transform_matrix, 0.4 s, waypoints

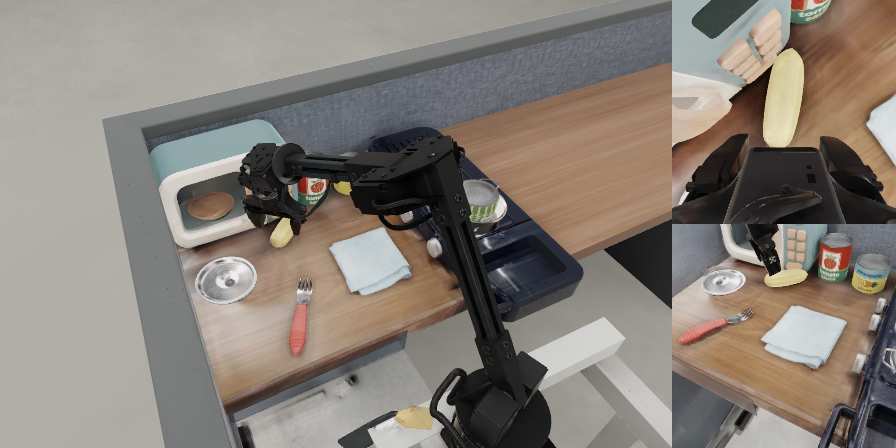R 407 105 61, 22 -15 -96, -62 -78 -2, 50. Camera -145 265 621, 64 -30 -71, -43 -90 0
matrix: 0.750 -0.624 0.217 0.407 -0.605 -0.781 -0.154 0.105 0.266 -0.016 -0.964 0.061; gripper: 0.050

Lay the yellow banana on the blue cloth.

matrix: 0.755 -0.630 0.183 0.415 -0.617 -0.776 -0.128 0.099 0.223 -0.017 -0.975 0.059
